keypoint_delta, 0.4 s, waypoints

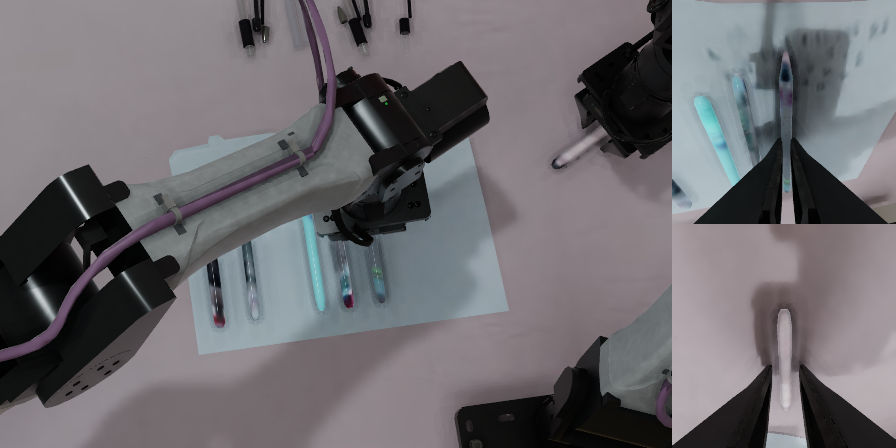R 381 837 352, 0 100 -1, 59 0 -81, 27. L 133 833 249, 15 99 2, 98 -15 15, 7. Camera 851, 12 95 28, 99 -12 0

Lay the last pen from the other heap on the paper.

R498502499503500496498500503 L499497499494500499508498501
